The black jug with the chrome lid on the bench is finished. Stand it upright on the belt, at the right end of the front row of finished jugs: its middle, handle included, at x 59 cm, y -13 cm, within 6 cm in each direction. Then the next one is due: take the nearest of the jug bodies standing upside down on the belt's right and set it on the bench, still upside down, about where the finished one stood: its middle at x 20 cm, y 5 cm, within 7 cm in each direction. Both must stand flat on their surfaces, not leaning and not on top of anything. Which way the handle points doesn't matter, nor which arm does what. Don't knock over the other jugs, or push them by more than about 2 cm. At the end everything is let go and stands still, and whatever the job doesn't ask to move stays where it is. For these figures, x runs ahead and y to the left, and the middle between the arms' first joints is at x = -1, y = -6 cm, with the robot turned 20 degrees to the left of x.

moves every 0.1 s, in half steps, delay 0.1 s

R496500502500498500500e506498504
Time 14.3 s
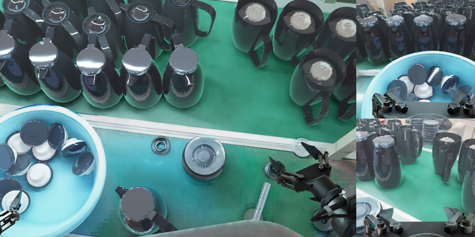C570 R566718308467556576592501540090e601652162 L400720285507557582599503490089e419676141

R484496505500492498500e519496515
R467492510500484498500e538490531
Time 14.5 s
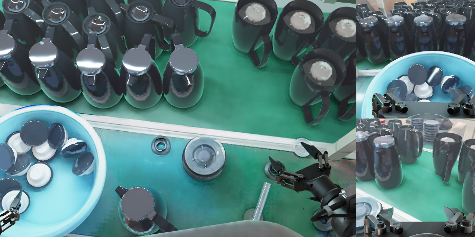C570 R565717308466556575591500541090e603651163 L400720285507557582599503490089e419676141

R449488514500476498500e557486548
R431486517502468496500e571480569
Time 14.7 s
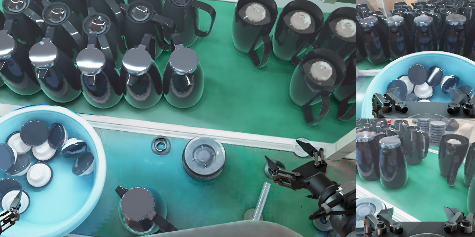C570 R562717309462556573589500546090e606651166 L400720285507557582599503490089e419676141

R417486514502460494500e580474588
R401488507500456494500e584470607
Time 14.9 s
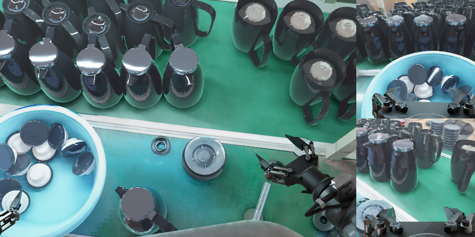C570 R553715311452556568581498559090e615648175 L400720285507557582599503490089e419676141

R390486500500452496500e581468622
R378488489498448496500e576464640
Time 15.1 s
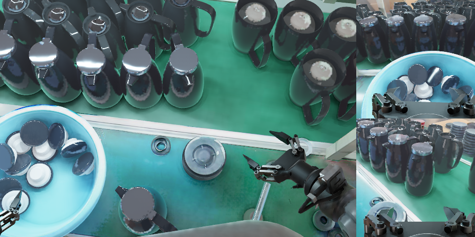C570 R545714311445557562574497568090e620646183 L400720285507557582599503490089e419676141

R375490479498444494500e567462653
R370492464498442494500e552462662
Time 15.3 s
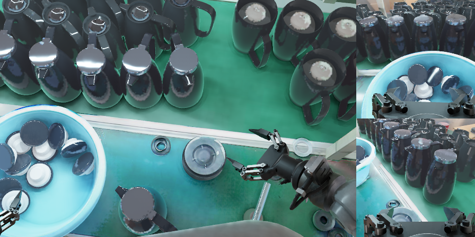C570 R530712309434558548557497582090e629641200 L400720285507557582599503490089e419676141

R371494450498442496500e536462667
R374496437496444496500e520462668
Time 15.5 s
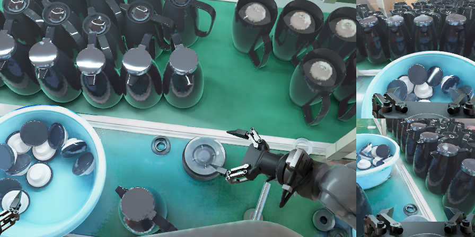C570 R521712306428559537544497590090e632639211 L400720285507557582599503490089e419676141

R385500427496446496500e504464665
R396500420496448496500e490468658
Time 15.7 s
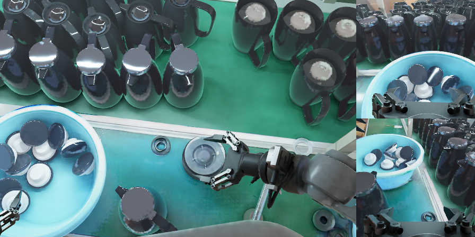C570 R509711300423560523527497596090e634635227 L400720285507557582599503490089e419676141

R408502417494452496500e477472645
R420504418494456498500e470478630
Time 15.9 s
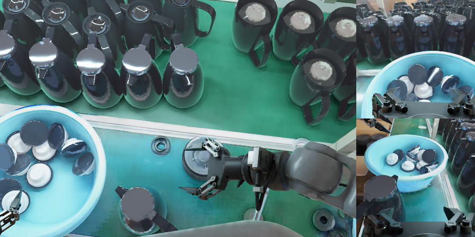C570 R497711290421561506506499600090e632631245 L400720285507557582599503490089e419676141

R437502427496462498500e466478612
R450502438496468498500e467484590
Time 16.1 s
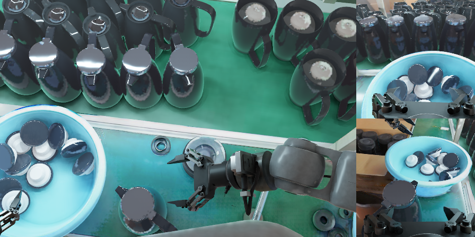C570 R490711283422562494493501600090e629630255 L400720285507557582599503490089e419676141

R466502449496476498500e473490566
R480502470498486498500e483494539
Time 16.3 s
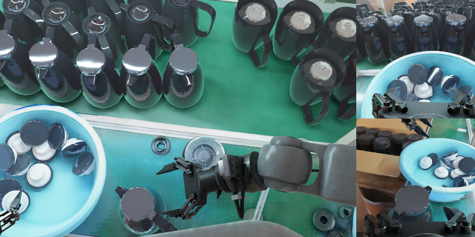C570 R487711279423562488486502599090e627629261 L400720285507557582599503490089e419676141

R491500487e493496516
R498500496
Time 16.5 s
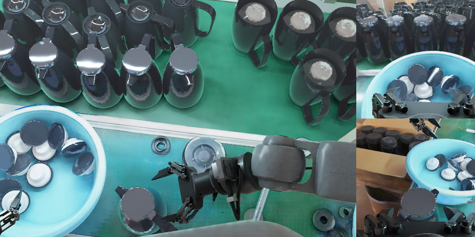C570 R486711277424563485482502598090e625628265 L400720285507557582599503490089e419676141

hold
hold
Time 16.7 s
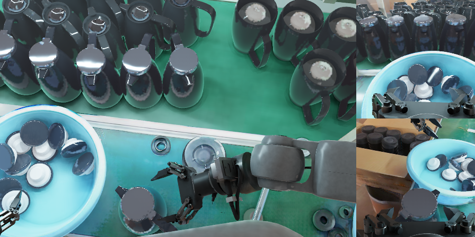C570 R486711277424563485482502598090e625628266 L400720285507557582599503490089e419676141

hold
R484512501
R468522502502500502500
R454532495
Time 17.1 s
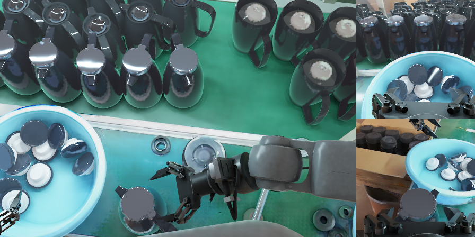C570 R484713278423562486483502599090e624628268 L400720285507557582599503490089e419676141

R451540488
R455538485
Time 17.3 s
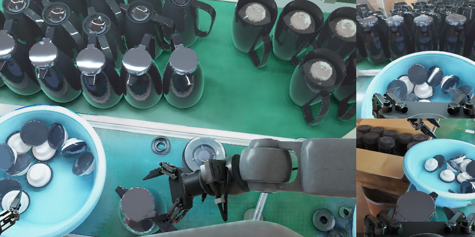C570 R478717278423562487483501599090e619629276 L400720285507557582599503490089e419676141

R461534483
R469526488
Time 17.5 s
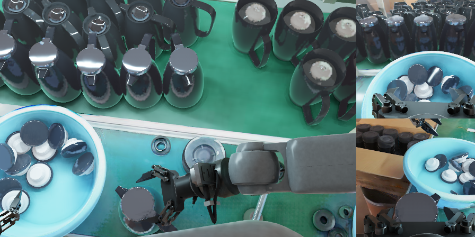C570 R474720277423562486483501599090e614631282 L400720285507557582599503490089e419676141

R477520490
R486510495498500500460
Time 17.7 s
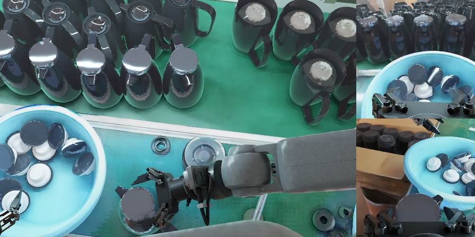C570 R472722276423562485482501598090e612632285 L400720285507557582599503490089e419676141

R494502498498500500460
R498500500500500500460
